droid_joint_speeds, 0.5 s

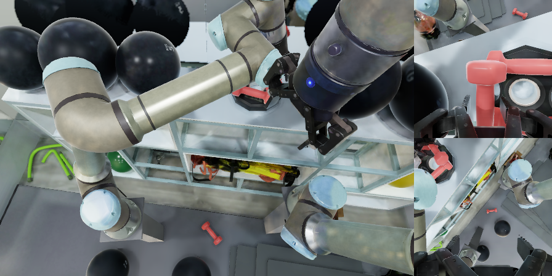R joints 140 -113 59 -44 -90 -66, 28 -124 1268, 8 10 -99, -88 -46 -11, 87. L joints 24 -70 67 -104 -100 -42, 361 -244 1008, -5 -32 -95, 42 85 -31, 50. Camera -172 19 1629, 46 -1 -89, -7 -100 -2

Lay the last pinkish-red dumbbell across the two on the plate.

[0.00, 0.00, 0.00, 0.00, 0.00, 0.00, 0.00, 0.03, -0.03, -0.21, 0.25, -0.01, 0.03, 0.43]
